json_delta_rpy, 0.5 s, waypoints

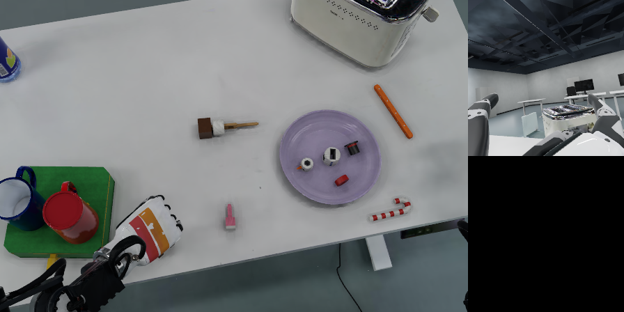R 465 -471 249, 78 35 52, 48 -86 -14, 105, tips -6 68 200, -8 195 211, -16 119 145, -37 124 145, -55 128 144. L 373 113 73, 30 14 -94, 48 -88 2, 17, tips -16 126 183, -11 171 183, 1 134 131, 21 141 129, 39 150 128. Camera 148 9 948, 37 -7 -93, -18 -98 0

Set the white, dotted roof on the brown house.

{"left": {"position": {"x": -1.9, "y": -1.2, "z": -3.3}, "rotation": {"roll": 0.0, "pitch": -0.5, "yaw": -1.0}, "grip": 0.00, "thumb": {"thumb_x": 0.0, "thumb_y": -0.2, "thumb_z": 0.1}}}
